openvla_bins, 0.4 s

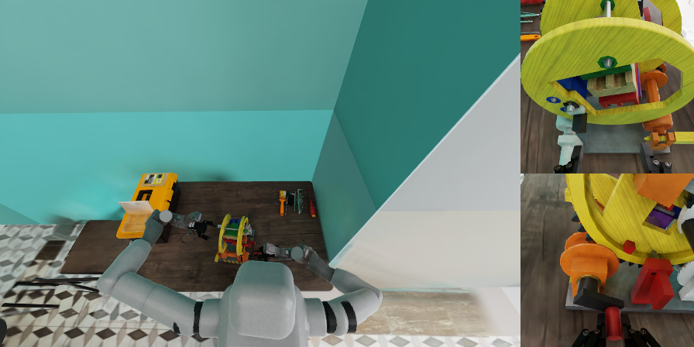R -20 453 1110, -85 19 49, 14 -82 55, 16. L -263 321 1079, 81 42 41, -10 79 -60, 63. Camera 1192, -1 -64 -77

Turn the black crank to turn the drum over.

128 131 129 128 128 128 0 128 128 128 128 128 128 227
